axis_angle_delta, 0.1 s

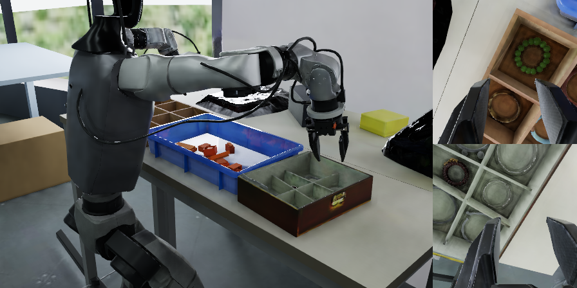R 269 -365 126, 22 -6 -97, 44 -88 16, 39. L 376 254 123, 33 -21 -92, -85 -48 -19, 39. Camera -386 -800 454, 59 71 -37, 77 -64 0

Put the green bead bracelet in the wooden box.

done
